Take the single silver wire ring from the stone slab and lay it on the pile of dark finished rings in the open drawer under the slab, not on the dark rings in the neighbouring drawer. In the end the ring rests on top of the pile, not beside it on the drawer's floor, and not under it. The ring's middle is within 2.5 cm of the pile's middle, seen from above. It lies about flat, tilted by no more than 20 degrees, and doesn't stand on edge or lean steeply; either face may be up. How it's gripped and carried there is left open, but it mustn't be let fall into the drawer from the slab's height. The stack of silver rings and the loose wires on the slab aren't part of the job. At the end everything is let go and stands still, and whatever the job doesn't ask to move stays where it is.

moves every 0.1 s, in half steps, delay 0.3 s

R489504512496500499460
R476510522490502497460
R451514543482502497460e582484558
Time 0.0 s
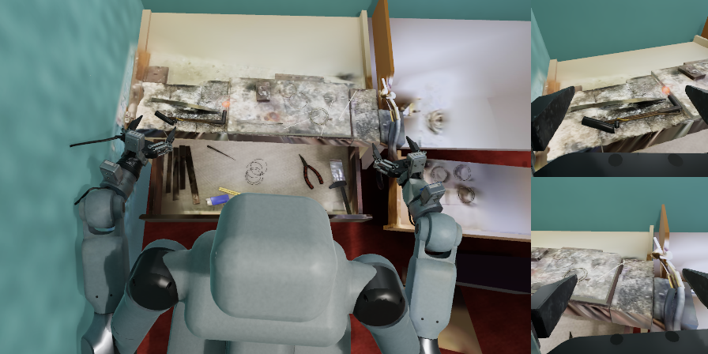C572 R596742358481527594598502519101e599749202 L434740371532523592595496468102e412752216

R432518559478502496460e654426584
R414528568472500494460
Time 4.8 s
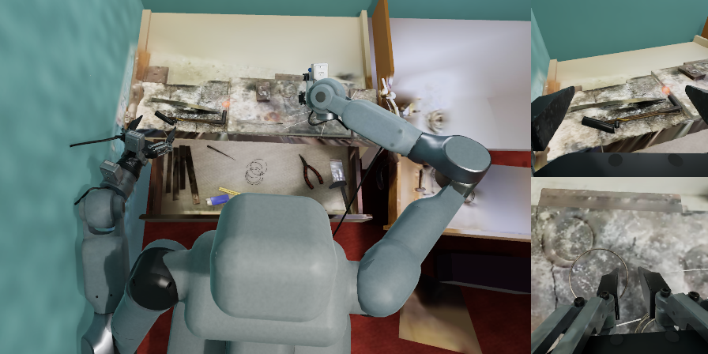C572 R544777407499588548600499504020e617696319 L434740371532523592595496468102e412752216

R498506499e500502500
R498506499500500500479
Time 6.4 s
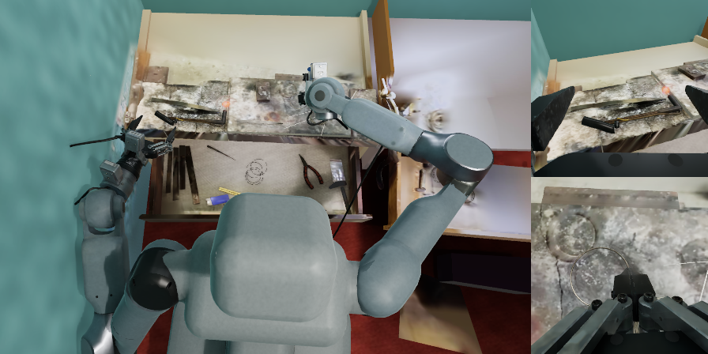C572 R543772403500588547600498503001e617692319 L434740371532523592595496468102e412752216

R430494403
R432496404
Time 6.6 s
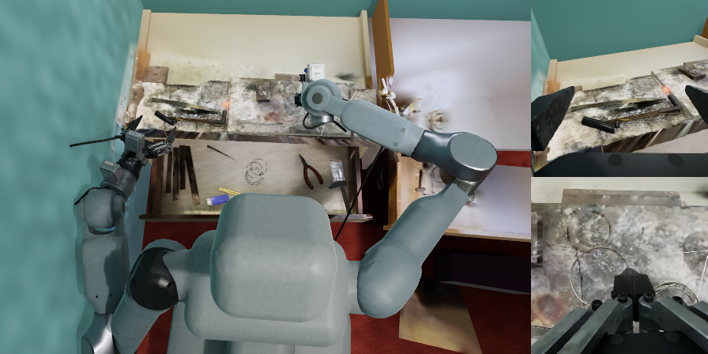C572 R538768397500588548600499502001e617690319 L434740371532523592595496468102e412752216

R432498404
R430498403
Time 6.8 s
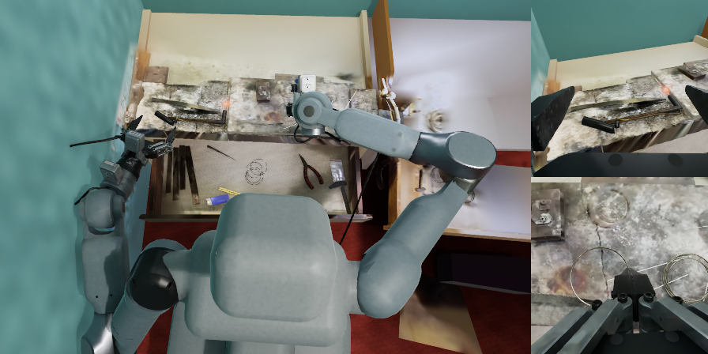C572 R531767387500588548600498502001e615690321 L434740371532523592595496468102e412752216

R432498404e453478533
R433504406e444472535
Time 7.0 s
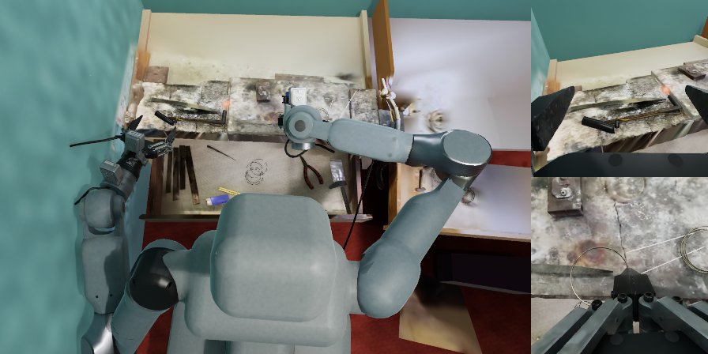C572 R525768378500588548600498502001e612690323 L434740371532523592595496468102e412752216

R440508410
R452534427
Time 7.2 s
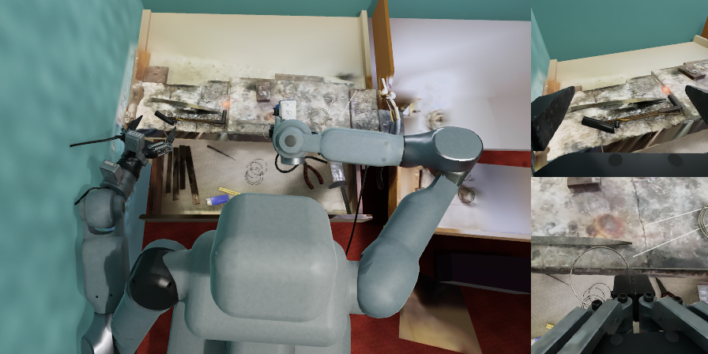C572 R518768368500588548600499502001e608689326 L434740371532523592595496468102e412752216

R463558445
R484564468e461490519
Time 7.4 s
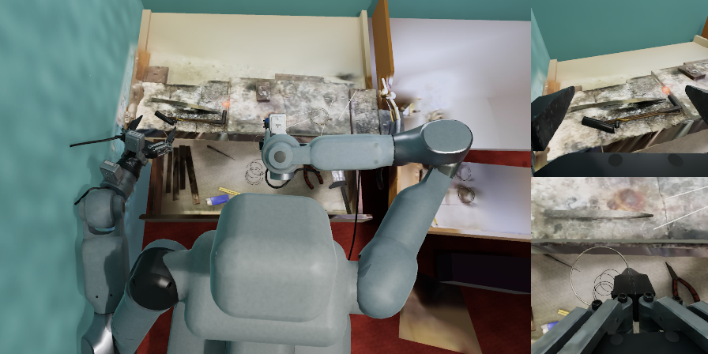C572 R513768362500588548600499502001e603688329 L434740371532523592595496468102e412752216

R493556482e470474513
R504532501
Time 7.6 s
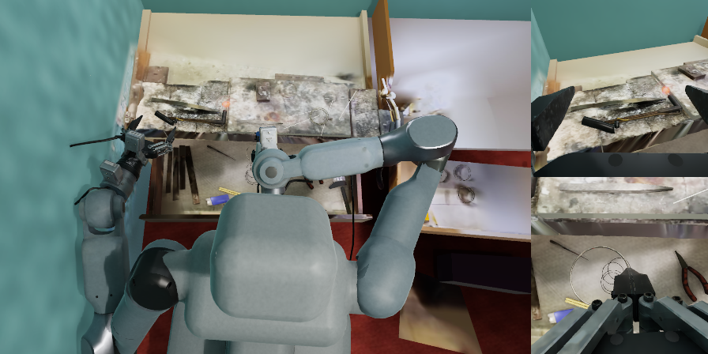C572 R508772355499587549600499503001e597690332 L434740371532523592595496468102e412752216

R504520505
R501508506e490478503
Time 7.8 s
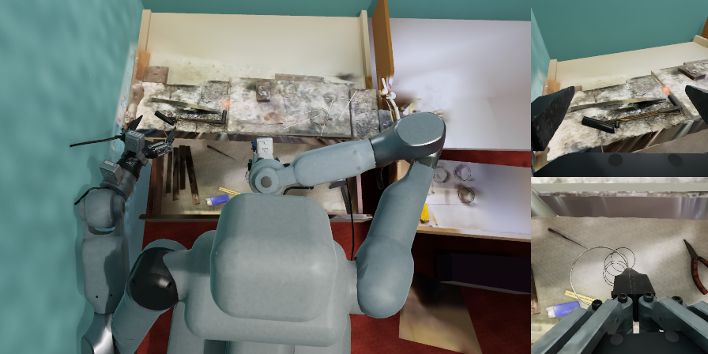C572 R506779351499588547600499504001e594690334 L434740371532523592595496468102e412752216

R499502504e493474502
R502496507
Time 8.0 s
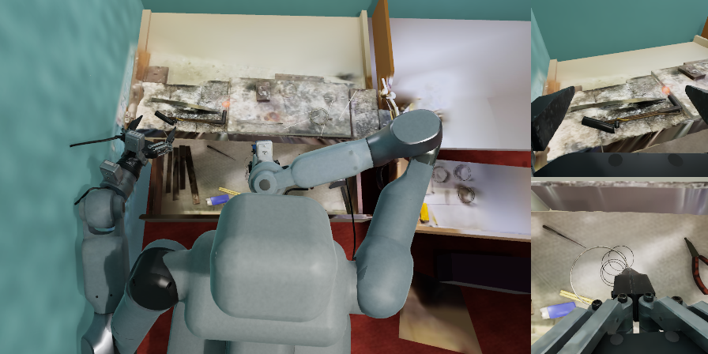C572 R507782351499588548600498504001e592689334 L434740371532523592595496468102e412752216

R502498504
hold
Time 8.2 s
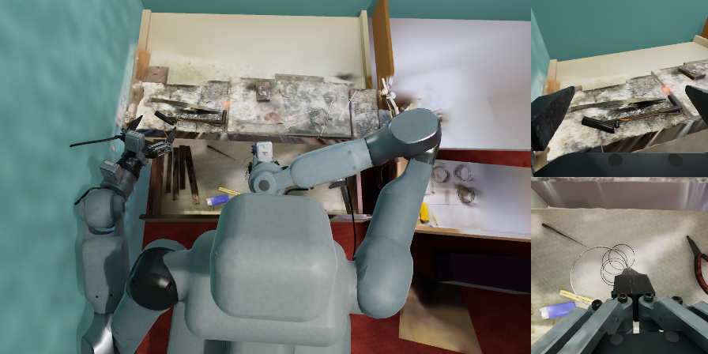C572 R507783351499588548600499504001e591688335 L434740371532523592595496468102e412752216

R500496503
hold
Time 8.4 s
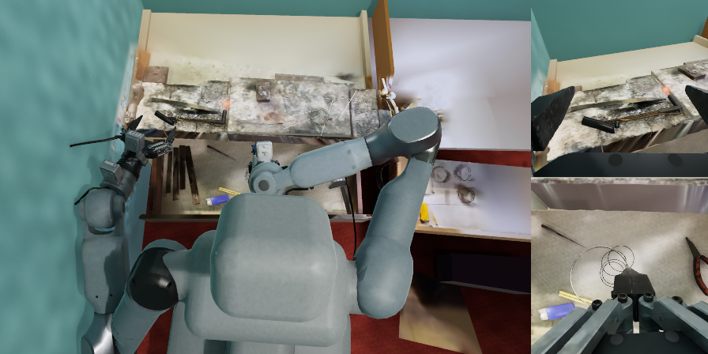C572 R507783351499588548600498504001e591687335 L434740371532523592595496468102e412752216

hold
hold
hold
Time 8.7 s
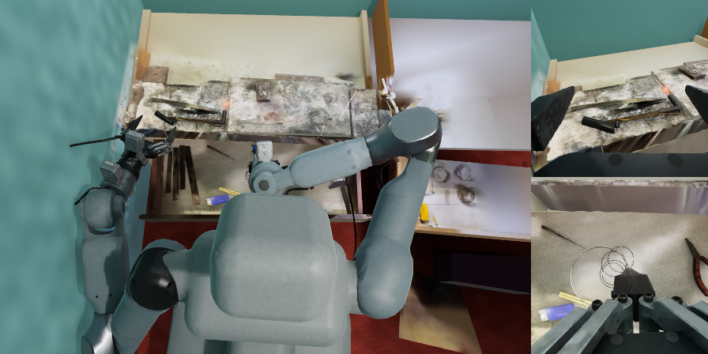C572 R507783352499588548600498504001e591686335 L434740371532523592595496468102e412752216

R500516503
R500532507
R502562514
R503582520e486532505
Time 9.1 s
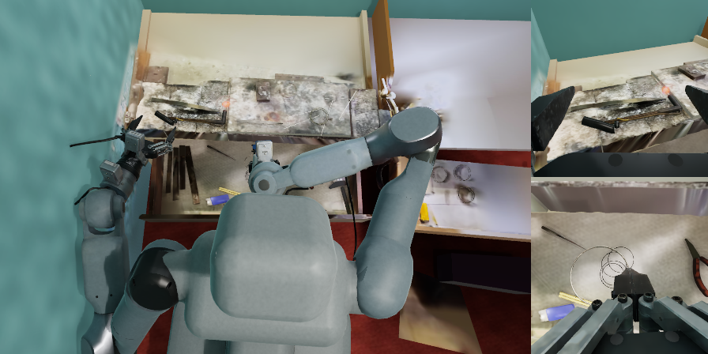C572 R507783352499588548600499504001e591687335 L434740371532523592595496468102e412752216

R509600522e488546503
R509606524
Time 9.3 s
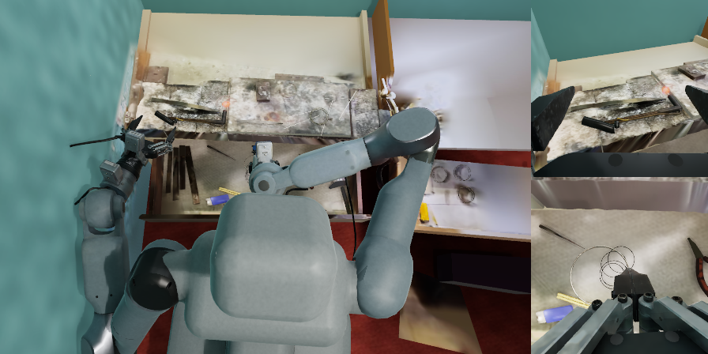C572 R506788353499587549600499504001e590689335 L434740371532523592595496468102e412752216

R510604517
R508594513
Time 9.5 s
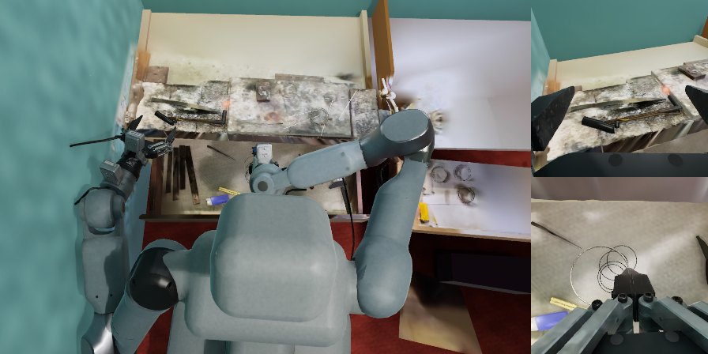C572 R506796355498588548600499504001e589692335 L434740371532523592595496468102e412752216

R506580512e502572487
R506570509e509572482
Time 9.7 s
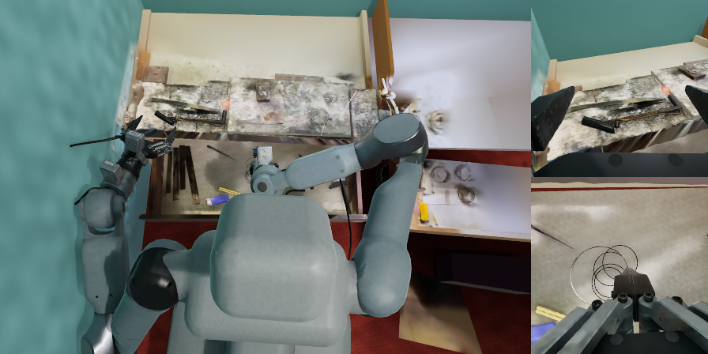C572 R507806357499588548600499504001e588698335 L434740371532523592595496468102e412752216

R503556502
R499542504
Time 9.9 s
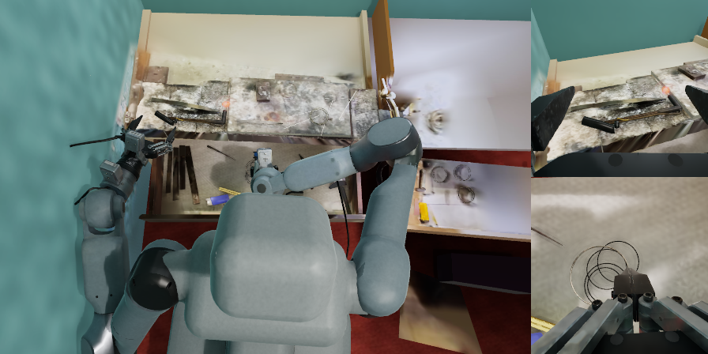C572 R507815359499587548600499505001e587704335 L434740371532523592595496468102e412752216

R499526504
R502518501e508526489
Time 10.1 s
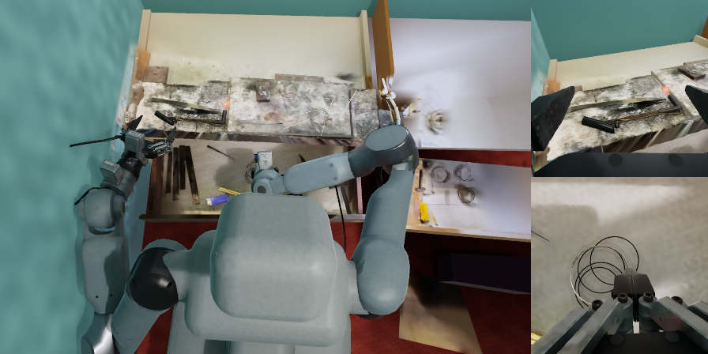C572 R508821359499588548600498504001e587710333 L434740371532523592595496468102e412752216

R500508503e510522490
hold
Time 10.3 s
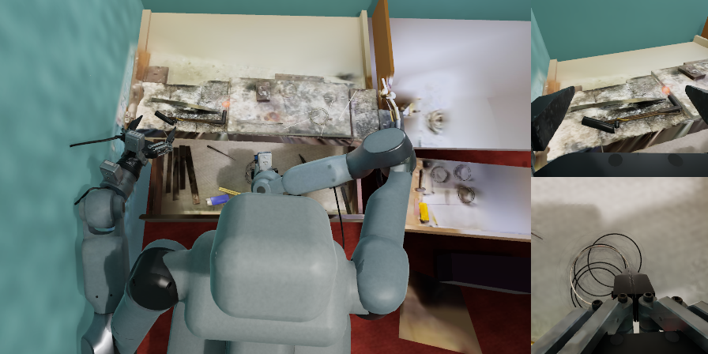C572 R508825360499588548600499504001e587713333 L434740371532523592595496468102e412752216

hold
hold
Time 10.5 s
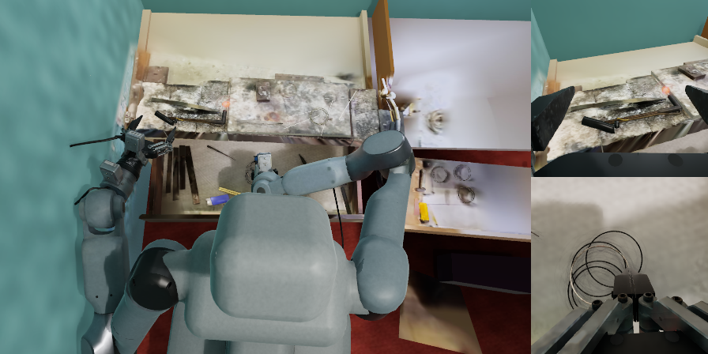C572 R508826359499588548600498504001e587715332 L434740371532523592595496468102e412752216

hold
hold
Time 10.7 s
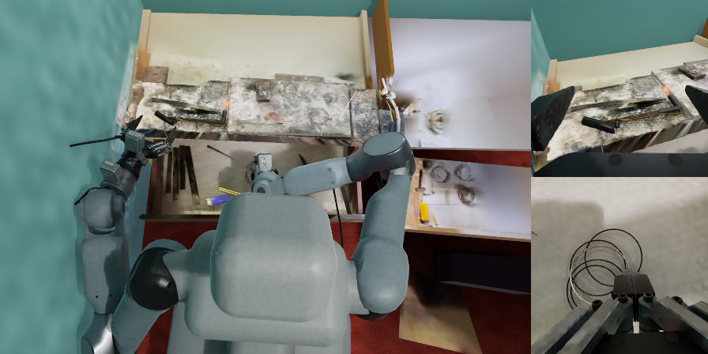C572 R508827360499588548600499504001e587716332 L434740371532523592595496468102e412752216

hold
hold
R500498500500500500516
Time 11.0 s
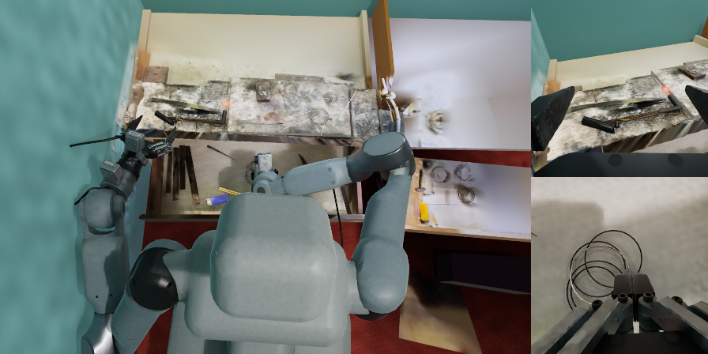C572 R508826360499588548600499504001e587716332 L434740371532523592595496468102e412752216

R500498500500500500516
R500498500502500501512
R498496499
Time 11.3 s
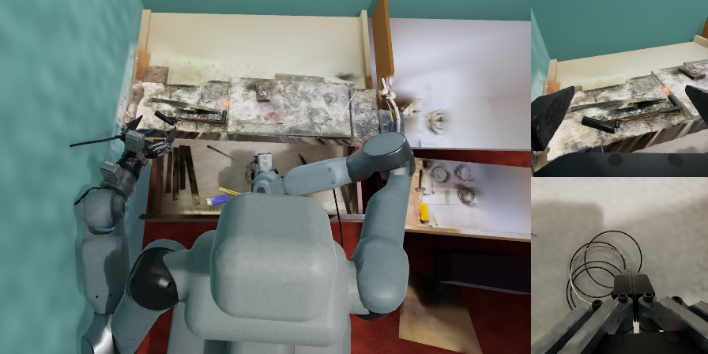C572 R508826360499588548600499504001e588716331 L434740371532523592595496468102e412752216

R500478497e515502494
R500458497e520496493
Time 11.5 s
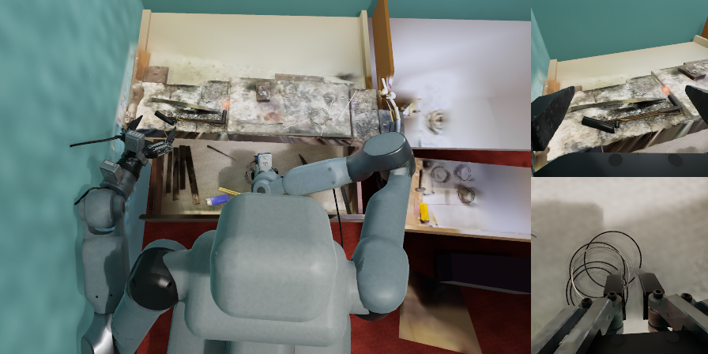C572 R508826360499587549600499504015e588716331 L434740371532523592595496468102e412752216

R494430485499500502520
R491412471499498502520
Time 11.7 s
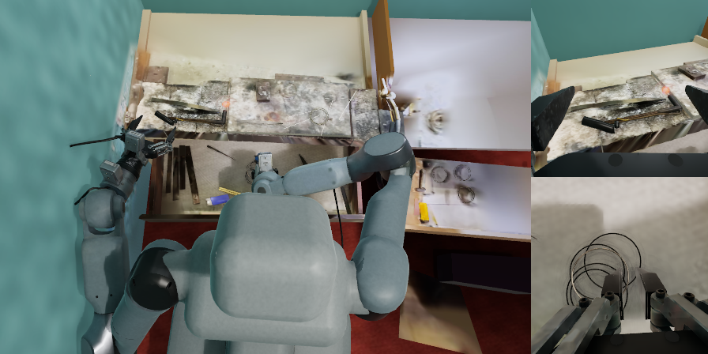C572 R508825360500587549600498504015e588716331 L434740371532523592595496468102e412752216

R489410464500498503513
R491418461
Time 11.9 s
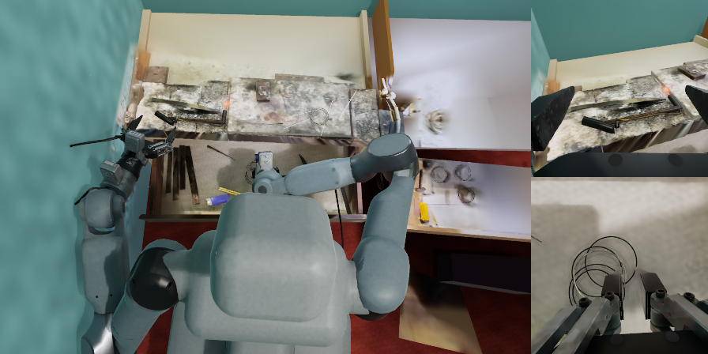C572 R509821359500588548600498503018e590715331 L434740371532523592595496468102e412752216

R493440470
R494458481
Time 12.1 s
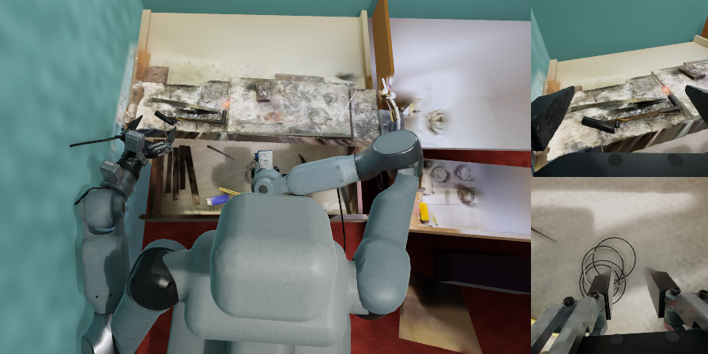C572 R508810356500588548600498504034e592711331 L434740371532523592595496468102e412752216

R497480490
R498492496e494484505
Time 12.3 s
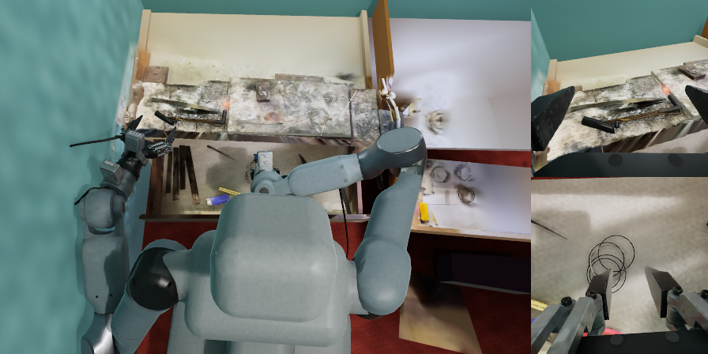C572 R508805353500588548600498504034e593708332 L434740371532523592595496468102e412752216

Re494486505
hold
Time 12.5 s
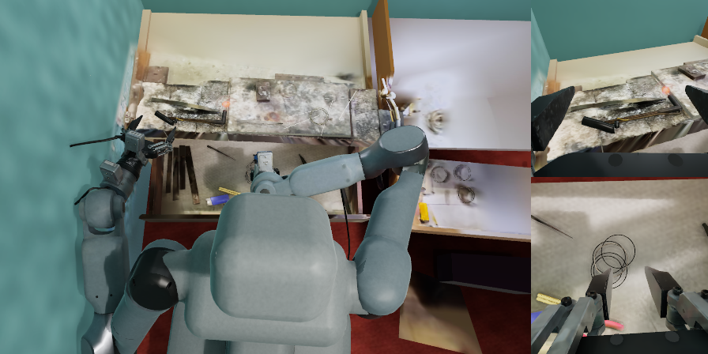C572 R507802351499588548600499504034e593707332 L434740371532523592595496468102e412752216

hold
R497500498
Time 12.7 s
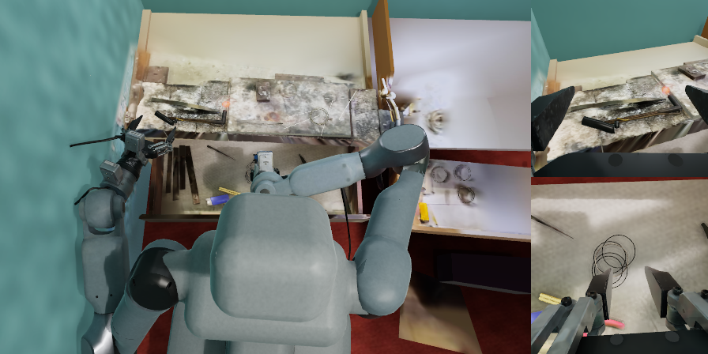C572 R507801351499588548600499503034e593706332 L434740371532523592595496468102e412752216

hold
hold
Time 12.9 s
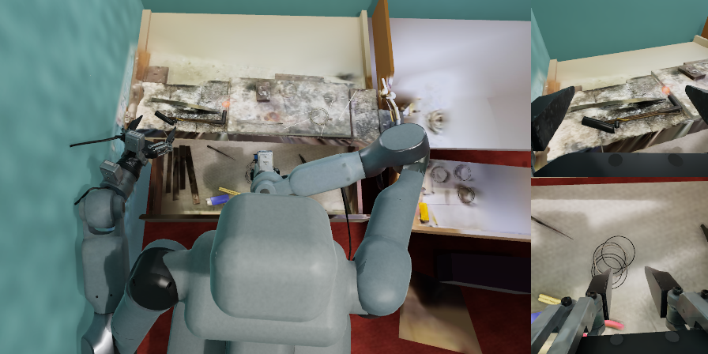C572 R507801352499588548600499504034e593705333 L434740371532523592595496468102e412752216

hold
hold
hold
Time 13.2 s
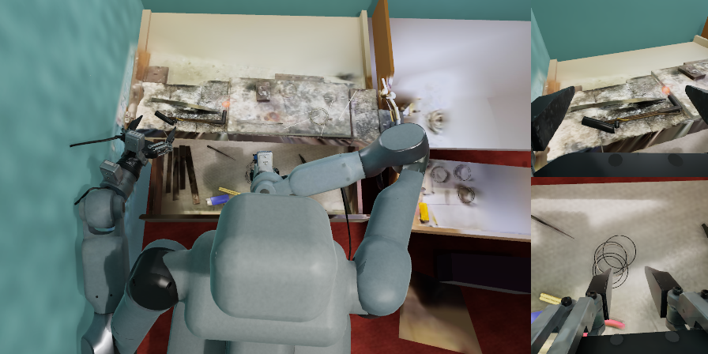C572 R507801351499588548600499504034e592705333 L434740371532523592595496468102e412752216

hold
hold
